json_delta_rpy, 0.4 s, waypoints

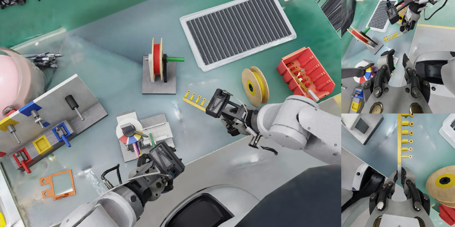R 278 -243 77, 46 20 -87, 38 -92 -1, 9. L 276 -45 219, 13 -83 -55, -99 -5 -16, 19. Camera 224 2 891, 20 -16 -97, -62 -78 0

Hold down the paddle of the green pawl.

{"right": {"position": {"x": 3.0, "y": 1.1, "z": 25.1}, "rotation": {"roll": -0.9, "pitch": -0.3, "yaw": 31.4}, "grip": 0.00}, "left": {"position": {"x": -10.0, "y": 3.4, "z": -57.9}, "rotation": {"roll": -16.9, "pitch": -4.9, "yaw": -1.8}, "grip": 0.17}}
